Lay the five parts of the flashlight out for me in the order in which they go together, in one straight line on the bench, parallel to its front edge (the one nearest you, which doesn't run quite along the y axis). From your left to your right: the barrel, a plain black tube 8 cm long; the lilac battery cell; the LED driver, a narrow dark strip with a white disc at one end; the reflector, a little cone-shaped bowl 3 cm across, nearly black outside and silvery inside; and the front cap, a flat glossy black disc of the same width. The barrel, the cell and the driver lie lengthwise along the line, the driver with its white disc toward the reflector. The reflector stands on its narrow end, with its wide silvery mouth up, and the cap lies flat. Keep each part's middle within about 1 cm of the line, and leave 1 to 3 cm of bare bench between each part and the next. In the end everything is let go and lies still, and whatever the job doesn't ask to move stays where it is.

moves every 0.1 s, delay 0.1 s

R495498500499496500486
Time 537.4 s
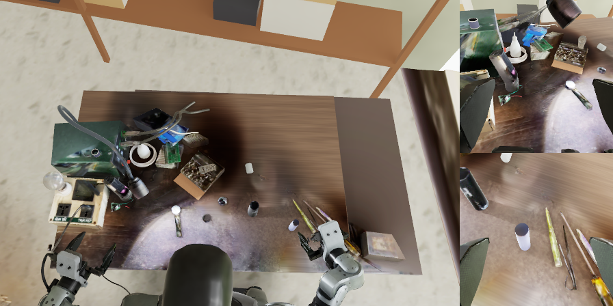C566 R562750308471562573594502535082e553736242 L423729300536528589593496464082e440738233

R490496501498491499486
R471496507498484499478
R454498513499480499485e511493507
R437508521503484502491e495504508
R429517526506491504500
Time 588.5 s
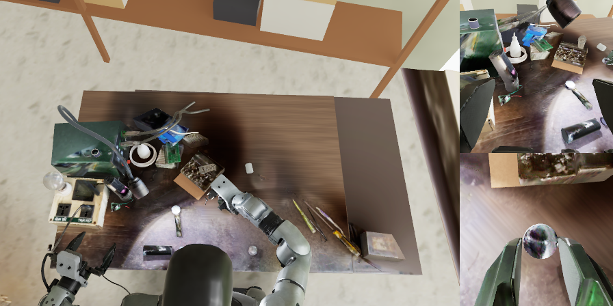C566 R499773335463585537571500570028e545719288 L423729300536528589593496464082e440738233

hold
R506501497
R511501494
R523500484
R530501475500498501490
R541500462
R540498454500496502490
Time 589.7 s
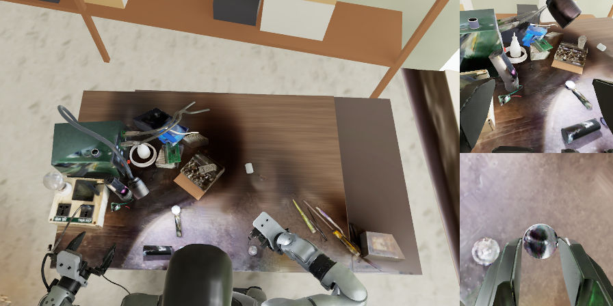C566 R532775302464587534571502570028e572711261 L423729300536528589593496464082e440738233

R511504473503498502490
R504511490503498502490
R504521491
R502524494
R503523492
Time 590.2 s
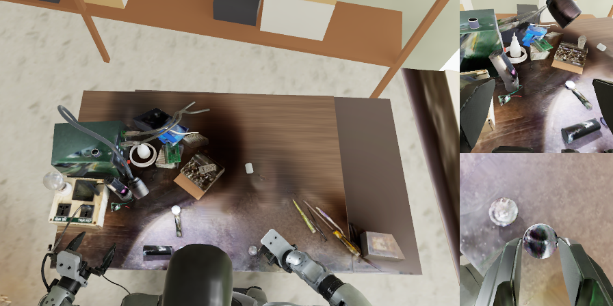C566 R534779297461584538571501571028e574710252 L423729300536528589593496464082e440738233

R503517491
R503513492
R502508493
R501506492
R501504493
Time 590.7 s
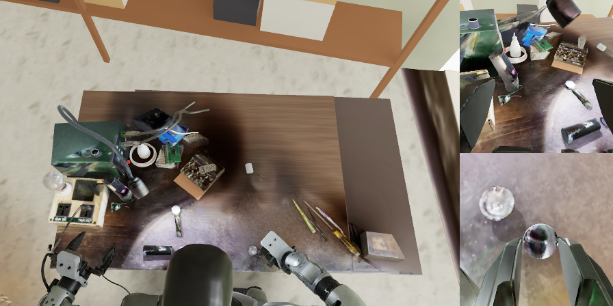C566 R534782297462585537571500571028e573713252 L423729300536528589593496464082e440738233

R501504493
R501505492
R501505492
R501504494
R501502495
R500501497
R500501498
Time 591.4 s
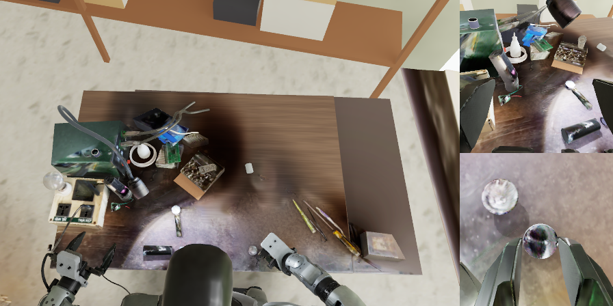C566 R535783295462585536570501571028e573713251 L423729300536528589593496464082e440738233

hold
hold
R500500500500500500517
R500500500500500500517
R500500500500500500512
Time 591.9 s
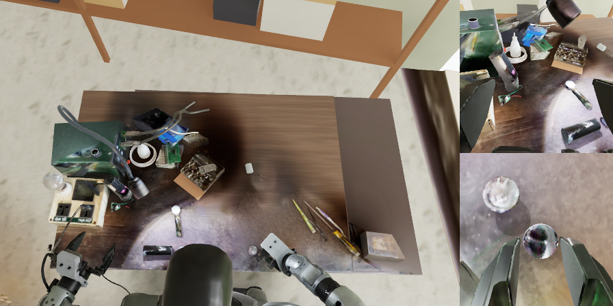C566 R535783295462585536570501571042e573713251 L423729300536528589593496464082e440738233

hold
hold
hold
hold
R500495500 L504504496497502501479
R500490499 L508507493494503502479
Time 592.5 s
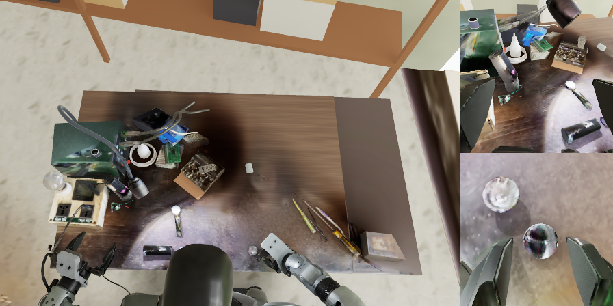C566 R535783295462585536570501571043e573711251 L423729299536529589593496464074e439737231

R504477497 L518517486487510505466
R508467496501501501500 L526525481481516507476e493477472
R514463499503505503500 L533533481476526513487e481469474
R515463505506508506500 L538533486476534515500
R521464516510513509500 L537531495479538517500
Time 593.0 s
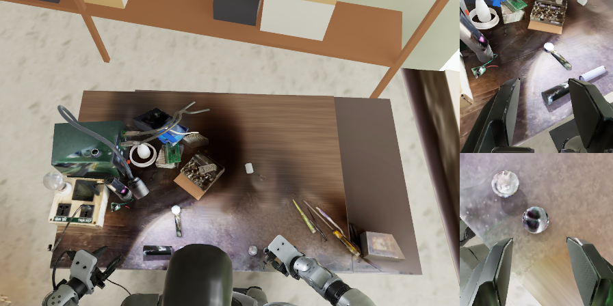C566 R541772292464585537573501569043e575699249 L436741292552557563579494439040e434728226

R527463525513516510500 L531531497480538519500
R533461532516519511500 L527529501484539521500e457467533
R537459535517520511500 L524527504487539521500e460465544
R537460534518520510500 L521525506491537520500
R537461532517520508500 L520522508493534518500
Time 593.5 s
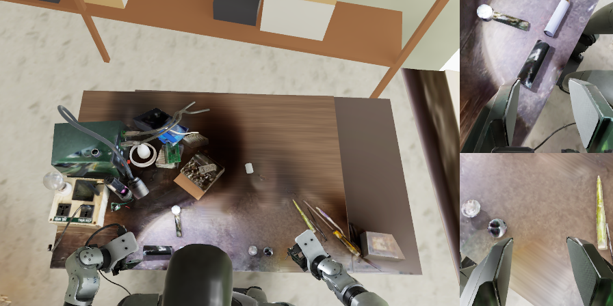C566 R554758300465572560587502549043e574686249 L449753293551585513532496405040e418716239

R530470525514516505500 L514520507496529516500
R524479518510512503500 L510519507497526515500
R515490509505507502500 L508517506498523513500
R511496504502504500500 L507516506499523513500
R507499501 L506517505500523514500
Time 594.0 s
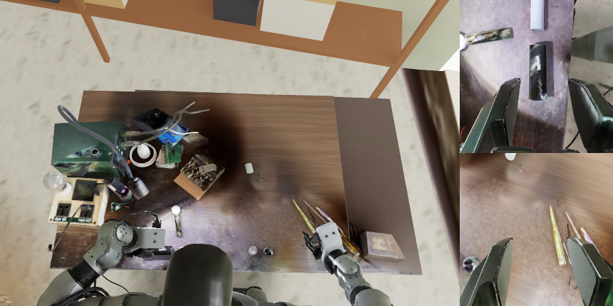C566 R561750307470562573593503536043e573681252 L457759298533594495490498400040e414710261

R507500501 L505518507501525515500
R506500500 L506519511503531517500
R506500501 L507519516506536518500
R504500500 L507519522511542519500e518507534
R503500501 L507519525514544519500e519503531
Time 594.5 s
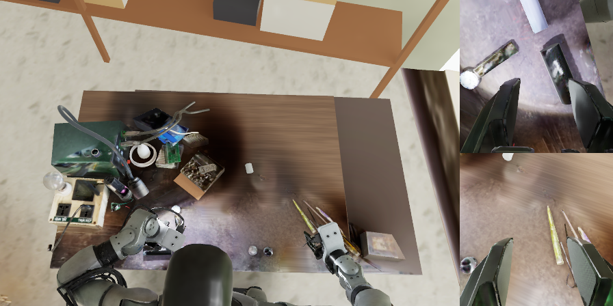C566 R562750307471562573594502535043e573681252 L463766303508599493445499417040e420714275

L508519528516546517500
L511519528517546514500
L509514530518542510500
L508510529517538507500
L506506523513528504500
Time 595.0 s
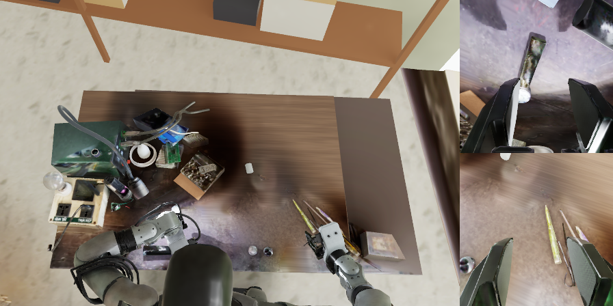C566 R563750307472562573594502535043e573681252 L466774312493598517406499466040e426716283

L506502518510520502500
L504499513506510501500
L503496510504505500500
L502495508503501500500
L502495508503500499500
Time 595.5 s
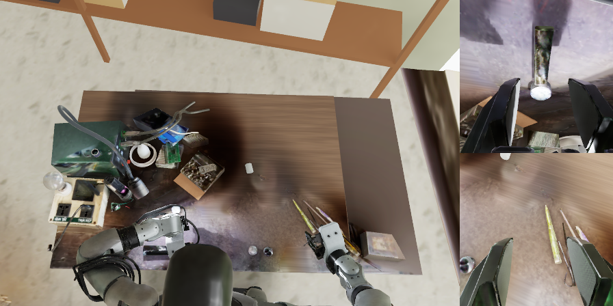C566 R563750307472562573594502535043e573681252 L467776314494597523401498483040e427715285

L501494509504500500500
L501494508503500500500
L501495507
L501497504
L501499502
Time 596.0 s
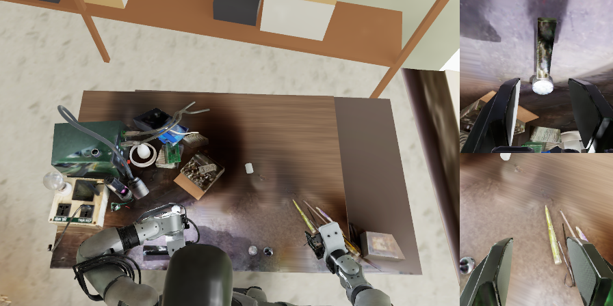C566 R563750307472562573594502535043e573681252 L467775316494597525401498483040e427715285

hold
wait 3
L500500501
L499500502
L497505504500501500500
L497511506
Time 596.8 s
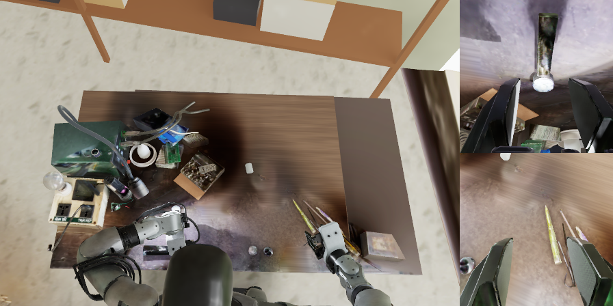C566 R563750307472562573594502535043e573681252 L467775316494597525401499483040e428715285

L497519506
L497525504
L496524502
L497521501
L497515500
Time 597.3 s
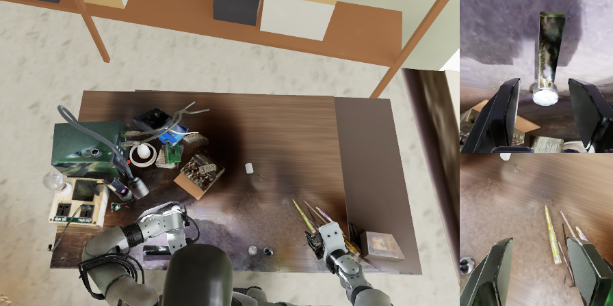C566 R563750307472562573594502535043e573681252 L467783319495596526401499484040e430718286

L497511499
L497506498
L499504498
L499503497500501500467
L499503497500501500467
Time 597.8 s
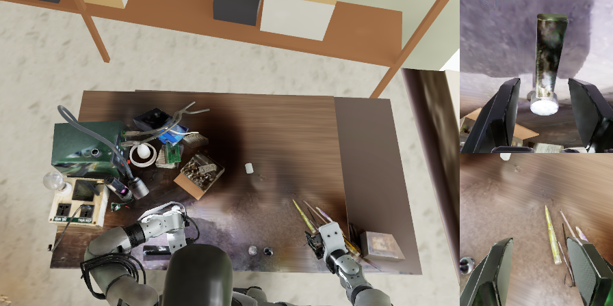C566 R563750307472562573594502535043e573681252 L467785319495596526401499484034e430719286

L499502497500501500480
L499502498499500501492
L499502498499500501492
L499502498499500500492
L499496498
L499491498
L500480499
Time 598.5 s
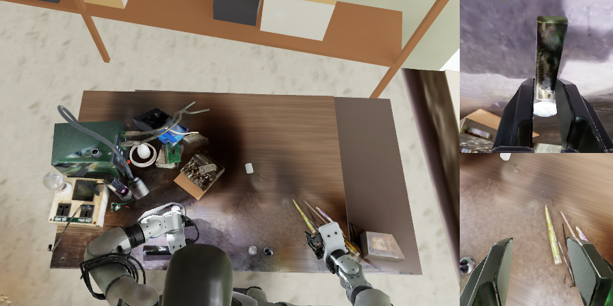C566 R563750307472562573594502535043e573681252 L466785319495596526401499484016e430719286

L503470501
L503471502
L504479500
L504489500
L503493502
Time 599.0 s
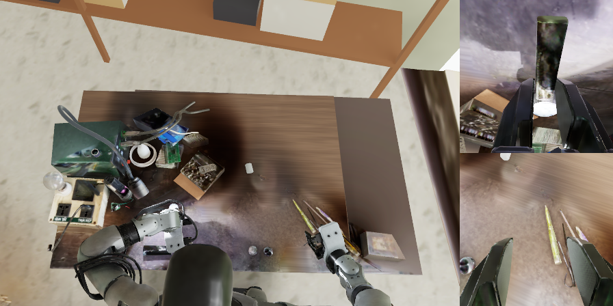C566 R563750307472562573594502535043e573681252 L466777318495597526401499485016e428715286

L502496502
L502496503
L502496502
L502496502
L501497502
L500498502
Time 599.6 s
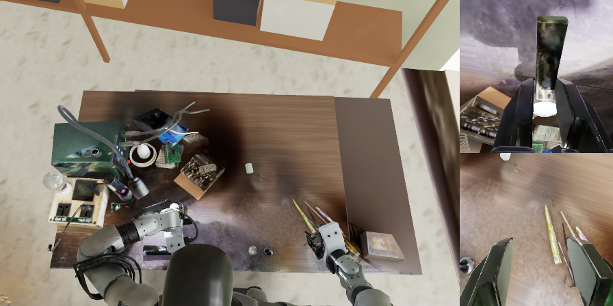C566 R563750307472562573594502535043e573681252 L467776319496597526401500485016e428714286

hold
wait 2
L504500499501505501490
L507500498503509501490
L518500495506523501490
L527501491507534500490
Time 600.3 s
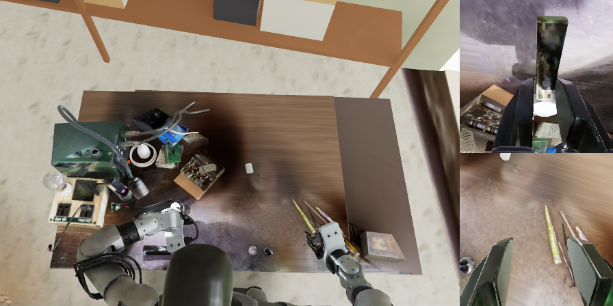C566 R563750307472562573594502535043e573681252 L468775318497596529400499493016e428714287

L537501486507546499490
L541502481506552499490
L543502476504555500490
L542503472502556501490
L540504469499556503490
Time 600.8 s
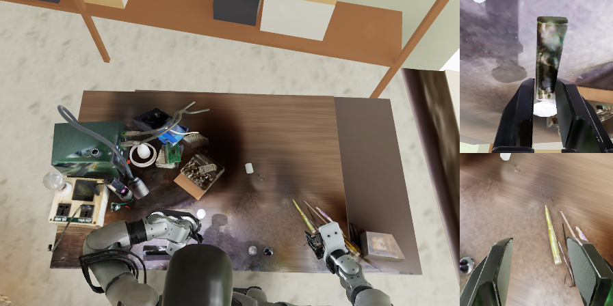C566 R563750307472562573594502535043e573681252 L486774311524592530422500562016e434713291

L538505467498555505490e532502518
L534506468497552507490e539502518
L531504470498549509490
L524507479500538509490
L515514481500529509490
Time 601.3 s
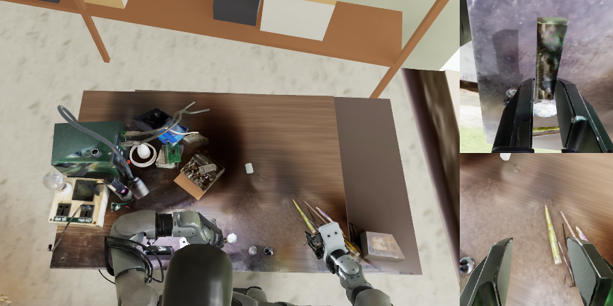C566 R563750307472562573594502535043e573681252 L503774297532595504488500599016e448713298

L505522491501516506490
L502525497501509503490
L499524501501503501490
L500520501e507500501
L500514501e507495502
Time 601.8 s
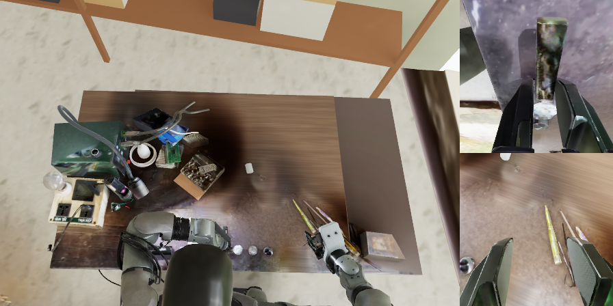C566 R563750307472562573594502535043e573681252 L503783295527596500502500600016e456714299

L501511499
L500507496
L500504497
L500502497
L500502497
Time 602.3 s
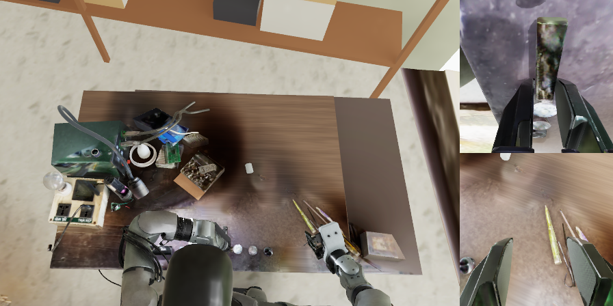C566 R563750307472562573594502535043e573681252 L503785295527596501502499600016e457713300

L500502497
L500502497
L500501498
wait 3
L500500500500500500516
L500500500500500500516
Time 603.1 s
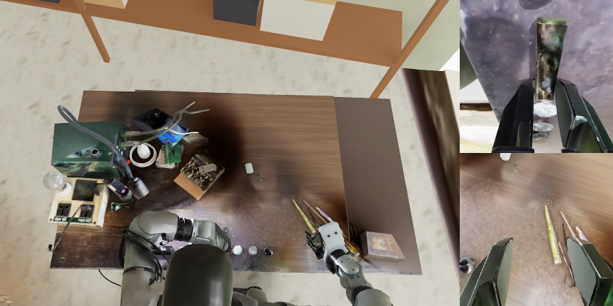C566 R563750307472562573594502535043e573681252 L503786295527596500503499600018e457713300

L500500500500500500513
hold
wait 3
L500495500
L500491500
L497478500
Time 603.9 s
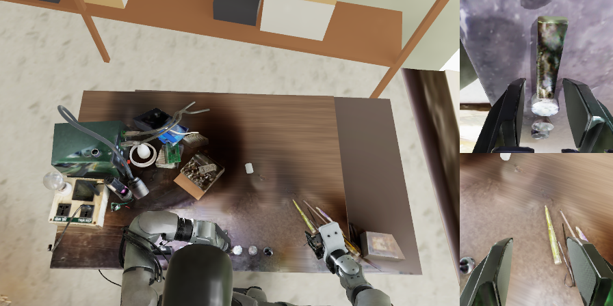C566 R563750307472562573594502535043e573681252 L503785294527596499503500600030e456712300

L494469501
L484468501500494503500
L476473500499490505500e483478502
L460480502498482509500e474482498
L449485503497476511500
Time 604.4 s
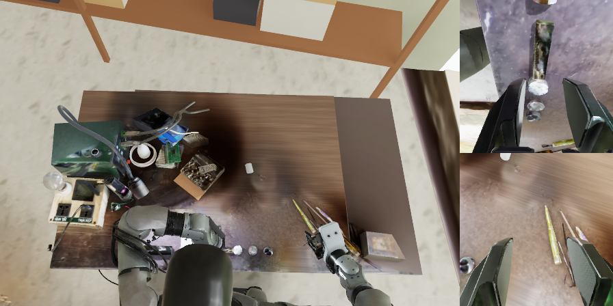C566 R563750307472562573594502535043e573681252 L495773297522597504491498600030e449705300

L437489501495470513500
L435487500494467512500
L432487499493465511500
L432487497493464510500
L433487496493463508500
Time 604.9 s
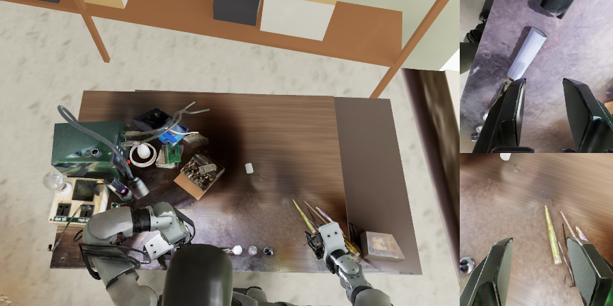C566 R563750307472562573594502535043e573681252 L466768299502600503443499582030e432697292

L434486495493462506500
L433486494493461504500
L434486493493460502500e475492460
L434487491494458501500e481494462
L436485493497457500500
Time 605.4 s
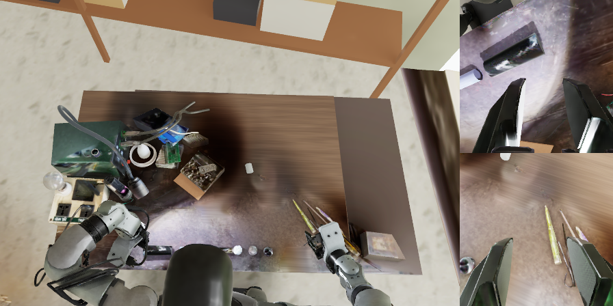C566 R563750307472562573594502535043e573681252 L437762296496600493406499535030e419691277

L437483494500457500500
L438484491500457499500
L444487490501461499500
L450489489501466501500
L463493490500476501500
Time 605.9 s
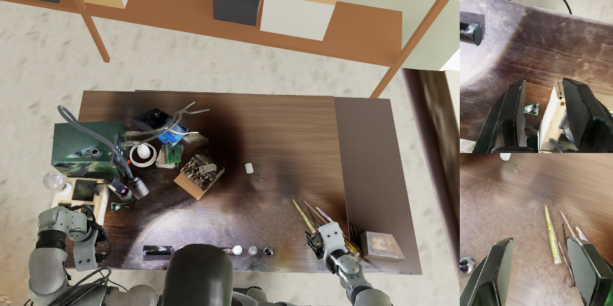C566 R563750307472562573594502535043e573681252 L414755295501600494403500476030e416689267

L474495492500483501500
L485498493499491501500
L493499495499495501500
L496500494498497501500
L496501495
